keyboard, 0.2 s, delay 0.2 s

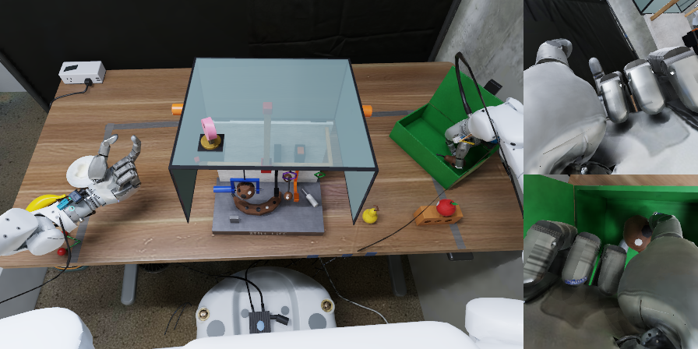R 585 824 536, 50 79 -36, -25 -27 -93, 37, tips -64 -142 230, -63 -190 231, -28 -145 132, -7 -147 129, 13 -153 122. L -323 627 471, 45 -83 33, 79 54 29, 30, tips -67 148 218, -68 187 219, -33 152 123, -12 153 120, 8 160 113. Camera 868, 0 86 51, 100 0 0

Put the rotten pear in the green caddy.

R> z16 L> z2 thumb 0 -1 0
